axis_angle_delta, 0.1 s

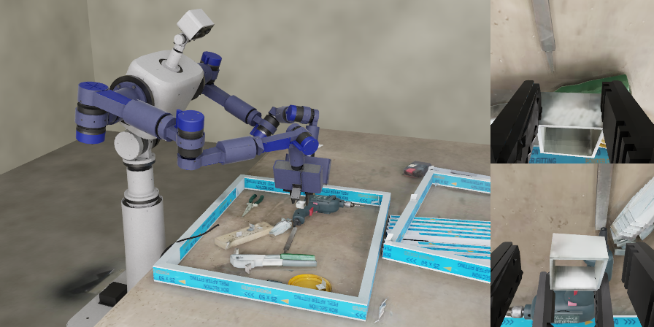R 633 -91 169, -1 37 -93, -100 -4 0, 39. L 631 -49 152, 0 -38 -93, 100 4 -1, 23. Base. Camera 1034 -1620 871, -34 88 -34, 93 36 0

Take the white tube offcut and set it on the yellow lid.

right position: -0.1 0.2 -0.2; rotation: -0.66 0.32 -0.68 0.1; gripper: 3.9
left position: 0.0 0.0 0.0; rotation: -0.05 0.21 -0.98 0.1; gripper: 1.8
base: 0.0 0.0 0.0
